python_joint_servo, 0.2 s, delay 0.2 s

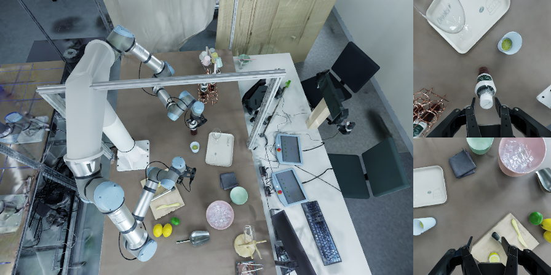R joints 44 -73 122 -103 119 77, 415 -304 208, 0 0 -100, -36 -93 0, 71. L joints -45 -143 -88 -56 -118 9, 521 172 206, -16 25 -96, -82 -57 -1, 50. Camera 528 -792 1770, 5 45 -89, 99 -10 0
right.servo_j([0.762, -1.273, 2.123, -1.804, 2.069, 1.343])
right.gripper.move(0.071)
left.servo_j([-0.786, -2.503, -1.536, -0.973, -2.067, 0.154])
left.gripper.move(0.050)

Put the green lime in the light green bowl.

right.gripper.move(0.072)
left.servo_j([-0.808, -2.529, -1.572, -0.896, -2.072, 0.184])
left.gripper.move(0.088)
